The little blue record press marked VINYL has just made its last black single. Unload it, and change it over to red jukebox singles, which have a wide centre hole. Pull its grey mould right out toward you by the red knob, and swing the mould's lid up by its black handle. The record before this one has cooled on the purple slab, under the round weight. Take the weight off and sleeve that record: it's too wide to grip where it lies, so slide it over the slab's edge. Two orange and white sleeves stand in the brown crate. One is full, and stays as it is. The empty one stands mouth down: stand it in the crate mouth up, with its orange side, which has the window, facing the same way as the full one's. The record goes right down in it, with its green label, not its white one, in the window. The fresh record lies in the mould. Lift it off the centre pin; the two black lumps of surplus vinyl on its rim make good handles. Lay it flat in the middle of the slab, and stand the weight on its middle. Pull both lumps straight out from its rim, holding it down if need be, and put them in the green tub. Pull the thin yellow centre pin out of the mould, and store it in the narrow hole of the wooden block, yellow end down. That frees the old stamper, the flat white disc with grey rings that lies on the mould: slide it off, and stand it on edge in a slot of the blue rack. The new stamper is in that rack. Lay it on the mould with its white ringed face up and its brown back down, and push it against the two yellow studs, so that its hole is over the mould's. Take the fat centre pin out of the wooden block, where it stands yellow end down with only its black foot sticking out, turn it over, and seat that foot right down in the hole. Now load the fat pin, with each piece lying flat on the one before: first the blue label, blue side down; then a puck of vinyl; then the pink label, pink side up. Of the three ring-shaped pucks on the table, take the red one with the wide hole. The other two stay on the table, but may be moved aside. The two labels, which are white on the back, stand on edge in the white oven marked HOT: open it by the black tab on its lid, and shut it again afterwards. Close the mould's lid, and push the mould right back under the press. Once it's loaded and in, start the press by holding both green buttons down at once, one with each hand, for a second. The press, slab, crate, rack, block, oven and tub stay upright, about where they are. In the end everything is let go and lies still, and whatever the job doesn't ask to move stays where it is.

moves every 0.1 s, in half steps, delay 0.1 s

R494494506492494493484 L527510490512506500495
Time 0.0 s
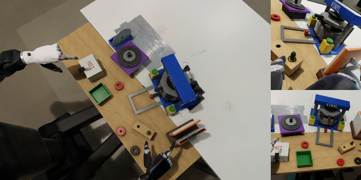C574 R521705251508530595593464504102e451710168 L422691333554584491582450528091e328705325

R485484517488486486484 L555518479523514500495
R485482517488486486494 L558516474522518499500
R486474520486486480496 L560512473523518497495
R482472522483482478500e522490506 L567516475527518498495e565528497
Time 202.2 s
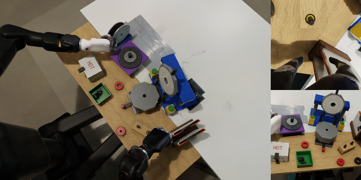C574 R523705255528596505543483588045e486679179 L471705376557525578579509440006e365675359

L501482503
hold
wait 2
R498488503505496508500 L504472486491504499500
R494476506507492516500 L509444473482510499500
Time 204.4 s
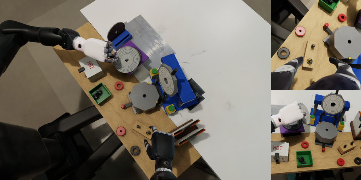C574 R507685258453578541537475589045e489669170 L478679332581559506546442433006e371672360

R486496496516502531500 L514494427465518496500
R484498500516502531500 L515492425464520495500
R485500502516504531495 L516490423463520496500e538522483
R486502503518504529495 L517490424463518496500e541520482
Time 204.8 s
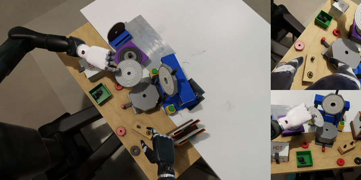C574 R504683257439561550543472586044e487673169 L480678318581555481537426444006e376678357

R493504500512502519500 L513492452479512497500
R493506500509502517500 L513490459481510496500
R493500503509502520500 L513486459479510497500
R493502503510502518500e488530509 L511486455479510497500
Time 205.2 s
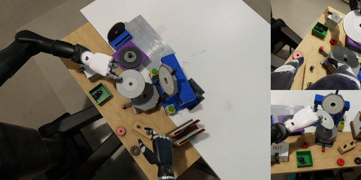C574 R503683258432549555548472583041e484677169 L482677309580550468533418453006e381680354

R495504504506502513500e488528509 L507490465486510496500
R490504505509504520500 L504494481492506498500e512494500
R487500506513504529500 L503496495e506486506
R486502503515506533500 L503494499
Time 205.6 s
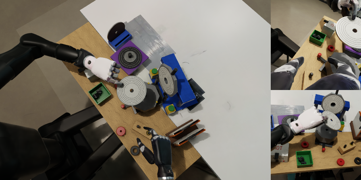C574 R501682258428535560553472580041e482682170 L483676304578548460530415457006e384682353

R488506504514508534500 L502494504
R486506503514508534500 L500496504
R486506503513508533500 L500496504
R486506503513508533495 L501498503
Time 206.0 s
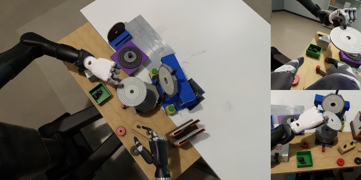C574 R499681259426513566563478574041e477688170 L483675304579547460529415457006e385681353

R484504504512508535495e464544502
R484504504510510534500 Le503486507
R484504504512510535500 Le502484508
R487506502506506522500
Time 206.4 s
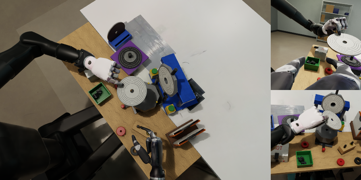C574 R497681260430491571572487568036e472694170 L483676304579547460529414457006e385680354

R493508500502502508500
hold
hold
hold
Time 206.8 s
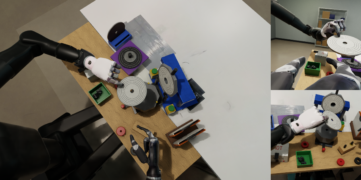C574 R496682260431488572573490568036e470697170 L483675304579547460529414457006e385679354

hold
hold
R495498501503504514500
R489498503507508527500
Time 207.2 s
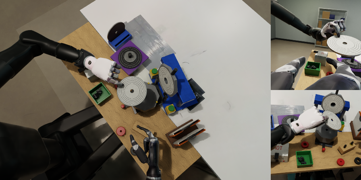C574 R496681260433485572574491567036e469698170 L483675304579547460529414457006e385679354

R484504504506508534500
R482506503506510534500
R482504503506510534500
R480504502503510534500e472512476
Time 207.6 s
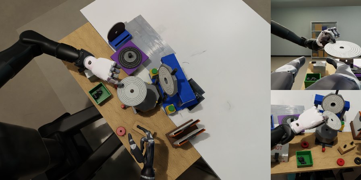C574 R494680261444467576579505561036e463702168 L483675304579547460529414457006e385679354

R479506504503510534495e477504472
R478510501499508532495
R481508500497508533500
R480506502498508534500
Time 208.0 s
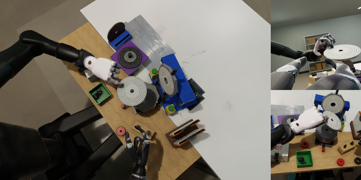C574 R492680262460454579580524555031e458704165 L483675304579547460529414457006e385679354

R480502507501508533500e485500482
R480504509501506533500e492494479
R482508510496504530500
R488504509496506530500
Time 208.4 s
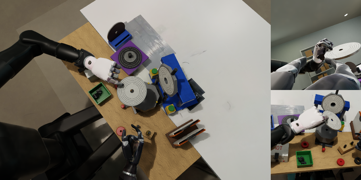C574 R489680263476445580575542551031e455705163 L483675304579547460529414457006e385679354

R487504513497504533500
R485502517500502535500e505494496
R486502520498502534500e515488495
R487502518496502530500
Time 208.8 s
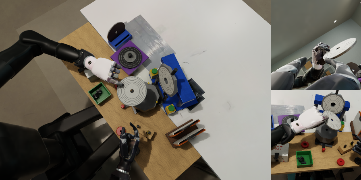C574 R487681267494442582563561548031e454706164 L483675304579547460529414457006e385679354

R491496518495500527500
R489498522496498530500e524488507
R487496525495498532500e534482506
R490496524494498529500
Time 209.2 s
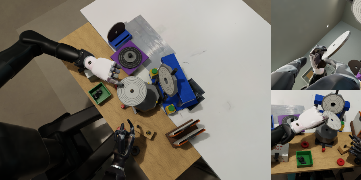C574 R486682270509446583546577545031e457705165 L483675304579547460529414457006e385679354

R493492524495496527500
R492494525496494530500e541476513
R491494527494494529500e548470513
R495494525491494527500
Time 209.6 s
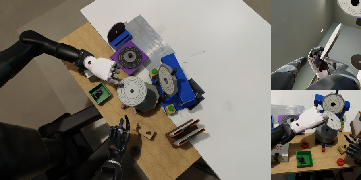C574 R484683275519452586525587543031e462702168 L483675304579547460529414457006e385679354

R498492527491492530500
R495492527492490528500
R497490521495492516500e532478517
R500492519496494514500e528478515
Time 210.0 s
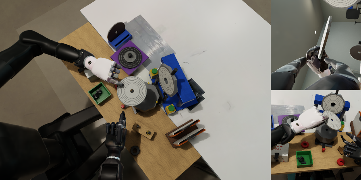C574 R483682279523461589505592539031e468699171 L483675304579547460529414457006e385679354

R500496516495494516500
R503494514495496513500
R501496514495494513500
R500496516495492516500
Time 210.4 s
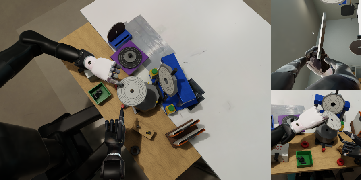C574 R483682282524467591492593536031e472696174 L483675304579547460529414457006e385679354

R501498517494492517500
R503496511497496510500
R503494507
Re510490499
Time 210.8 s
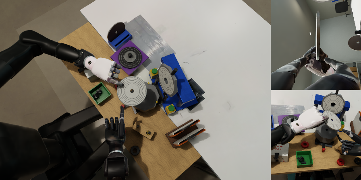C574 R483682283523471593484593533031e475694176 L483675304579547460529414457006e385679354

Re508490498
hold
hold
hold
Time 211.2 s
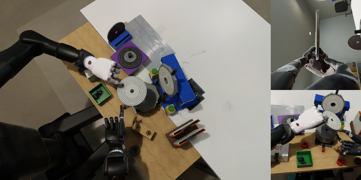C574 R483682284523471593484593533031e475694176 L483675304579547460529414457006e385679354

hold
hold
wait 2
R500502507
R503504514502502501500
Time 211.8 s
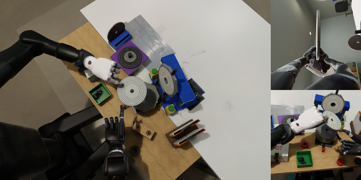C574 R483682284523471593484593533031e475694177 L483675304579547460529414457006e385679354

R504504516
R502504520502500504500
R501498522
R502494520
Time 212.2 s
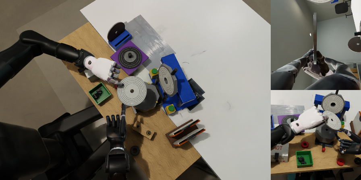C574 R485683287525471592483592534031e476694179 L483675304579547460529414457006e385679354

R500492519
R500494519
R500494519
R500496516
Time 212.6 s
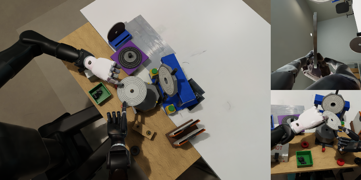C574 R485681290525470592483592535031e477694182 L483675304579547460529414457006e385679354

R499496513
R498498508
R498500503
R499502502500500500472
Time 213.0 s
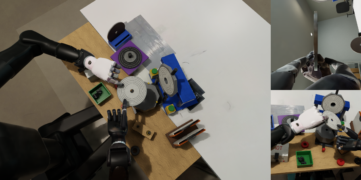C574 R485681291524470592483592535031e477694184 L483675304579547460529414457006e385679354

R499502502500500500472
hold
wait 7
L500500500500500500528
L500500500500500500528
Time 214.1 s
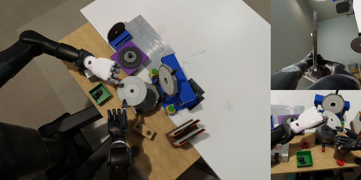C574 R485681292525470592482592535005e477694184 L483675304579547460529414458009e385679354

L500500500500500500516
hold
hold
hold
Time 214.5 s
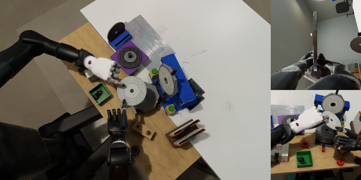C574 R485681292524470592482592535005e477694184 L483675304579547460529414458022e384678355

hold
L482494510
L466486522
L456482530
L454486531
R503530502489506496500 L468494518
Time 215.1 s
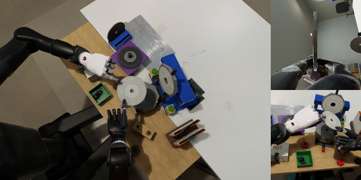C574 R485681292524470592482592535005e477694184 L477672309579546461529414458022e379676357

R510560503479512492500 L486500508
R504546505484506495500 L496502500
R501546505485506498500e506494506 L496502495
R508558507481510493500e508494510 L496502495
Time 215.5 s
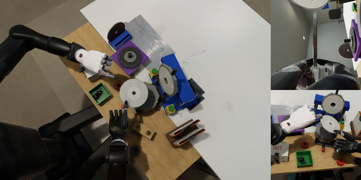C574 R487691292530480593488596524005e477694185 L475671310580547461529414457022e377675358

R506542506485506493500 Le501488505
R507536504486506496500 Le501486505
R509538505485508493500
R502540508485506493500 L502496504
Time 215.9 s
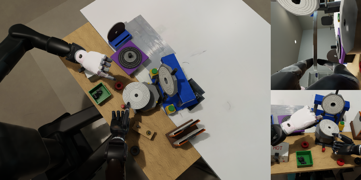C574 R489701292534490593494599513005e477694186 L475672309579547460529414457022e377674359

R500526507490504497500
R500520507494504499500
R503520507494504499500
R501518505494504499500e504496509
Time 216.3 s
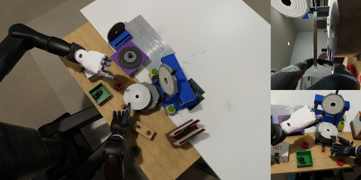C574 R490706293537495593497600507005e477695188 L475671310579546460529414458022e377674359

R500516504494502499500
R502510504495502497500
R505508503495502497500
R504512505497502498500
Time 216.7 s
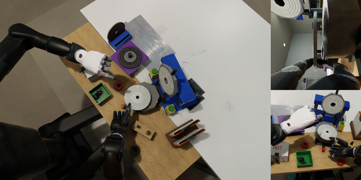C574 R490709293539498592498600503005e477695190 L475671310579546460529414458022e377673359

R501510505497502498500 Le502488504
R500506504 Le502488504
hold
hold
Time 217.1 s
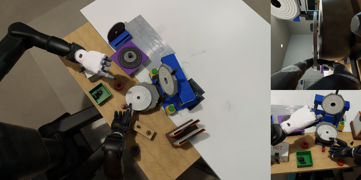C574 R491711294540500592499600500005e477695191 L475672310579547460529414458022e377672359

hold
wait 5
R501508498
R499514497
R499514497 L482516480510494499500
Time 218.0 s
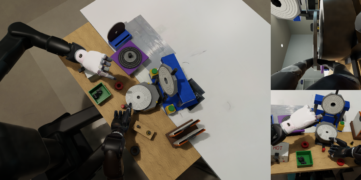C574 R491711294540500592499600501005e477695191 L475672310579547460529414458022e376672359

R497512498 L464532462522490499500
R498508499 L454540452522494502500
R497504501 L456544453522492502505
L456544453525490501505
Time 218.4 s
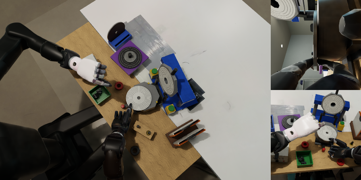C574 R491713294540500591499600501005e477695191 L469677303583550474531421447023e373674359

L459540455520492502500
R498504499500500500524 L463542457522492502500e481544482
R498502499500500500524 L465548453529488501500e481560473
R498502499500500500513 L473536460515492502500
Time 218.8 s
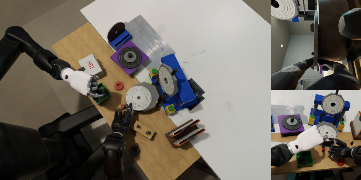C574 R491713294540500591499600501016e476696190 L462686296584554493536434434024e369679357

R488500474500500500505 L483536466515492502505
R478496447501500498500 L494546475528486500505
R481488442504502486500 L494554466531488500505e502570454
R492484447503504476500e474518450 L496554465529488501500e500576446
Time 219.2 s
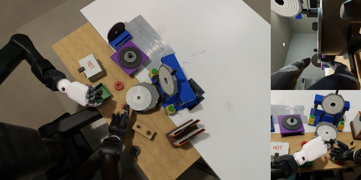C574 R488710288540495592505600504018e474697185 L460694291585553509541447426027e369688352

R490478459506502471505e469522458 L498558468529486501505
R488472465510500468505 L498554468529486501500
R485474467508498467505 L499556467531486502500
R486472468507498465505e466518463 L501558468532486501500
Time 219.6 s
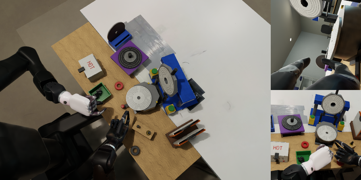C574 R486704282538480590528595509020e470700178 L461704287582548531550464421029e371699343

R486472468507496465505e462522463 L516558477532488501500
R485476467508498467500 L529562490533486503500
R482480471507496469505 L543558502534484502500
R484478472505492468505 L551554507532484501500
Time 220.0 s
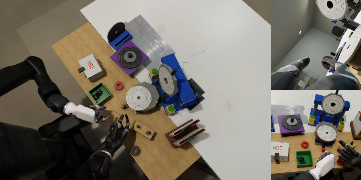C574 R484696277528465589552584517022e465702172 L465715286578538549558483420029e376706335

R492490479501494479500 L535534504521490501500
R496490479501496479500e486500473 L536530505522492499500
R492482481502494473500e486500473 L542534511526490499500
R494486483502496480500 L540536510522490502500
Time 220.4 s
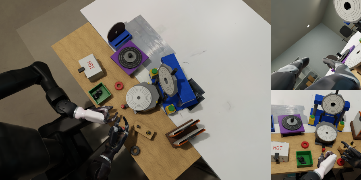C574 R481693274516459590565573521023e464701167 L473723289574529560564496423029e381708331

R493486480500492477505 L522514502512494500500
R492478479502488469505 L507502500
R493480477501486463506
R493486480499488467505
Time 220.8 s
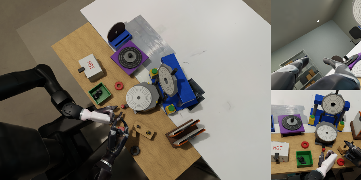C574 R478687271500454589576557530025e464698162 L476725289573527563565500424029e384709328

R500496484498494480500
R500494488498492480500
R497492489500488477500
R502492489500490477500
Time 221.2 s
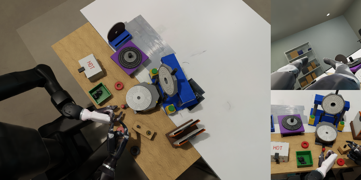C574 R476686269486455588582545536026e466694158 L476725289573526563565500424029e384709328

R504494493499488474506 Le509492508
R501492494500484469506 Le509490508
R505494496500480465505
R508498498500480465500
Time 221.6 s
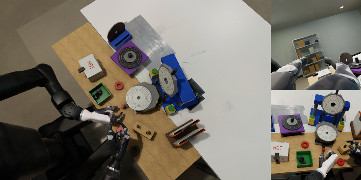C574 R475685268466459585584528547029e469691157 L476724288573525563565501424029e385708329

R511500502499480467505e518486509
R510498503501478468505e518490513
R510496506501480468505
R509498508499480467500
